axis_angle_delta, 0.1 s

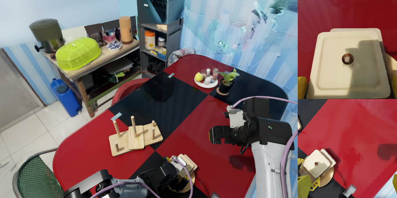R 273 -275 299, 46 2 -89, -1 -100 -2, 94. L 234 -103 58, 54 -60 -58, -74 -67 0, 94. Camera -49 4 852, 69 4 -72, 2 -100 -3

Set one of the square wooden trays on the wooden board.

right position: 0.0 0.0 0.0
left position: 0.0 0.1 -0.1; rotation: 0.56 0.79 0.25 0.4; gripper: 9.4
